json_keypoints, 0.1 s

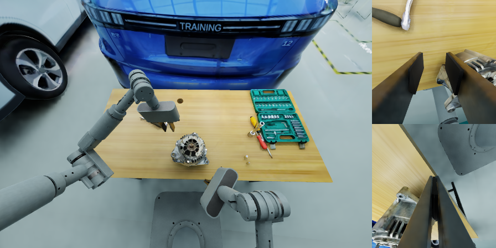R 328 -95 86, 19 11 -98, -82 57 -9, 0. L 574 89 131, -9 -20 -98, -8 -98 21, 36. Base. Head 0 63. Camera 305 0 710, 45 1 -89, 1 -100 0
{"right": {"points": [305.5, -108.6, 203.0, 336.4, -100.8, 86.9, 320.1, -89.4, 85.1]}, "left": {"points": [584.6, 112.3, 248.3, 571.6, 61.2, 136.9, 576.3, 115.8, 125.4]}, "base": [0.0, 0.0, 0.000], "head": [0.000, 1.099]}

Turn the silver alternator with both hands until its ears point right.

{"right": {"points": [305.4, -108.7, 203.0, 336.5, -100.9, 86.9, 320.2, -89.4, 85.1]}, "left": {"points": [577.7, 102.9, 257.8, 560.1, 52.0, 147.0, 572.8, 104.9, 134.7]}, "base": [0.0, -0.1, -0.001]}
